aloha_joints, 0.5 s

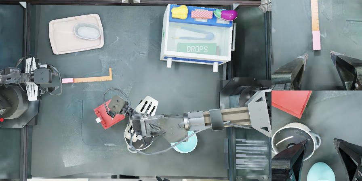R joints 8 16 2 -5 68 42, -48 -36 114, 8 6 -100, 86 -52 3, 47. L joints 46 -38 76 -39 33 70, 83 294 58, 4 -53 -85, -100 -9 1, 42. Camera 1 -1 861, 6 -3 -100, 0 -100 3
[0.806, -0.661, 1.323, -0.672, 0.568, 1.224, 0.72, 0.131, 0.282, 0.032, -0.092, 1.191, 0.731, 0.82]

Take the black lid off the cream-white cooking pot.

[0.804, -0.661, 1.323, -0.672, 0.569, 1.224, 0.70, 0.234, 0.333, -0.090, -0.030, 1.301, 0.793, 0.81]
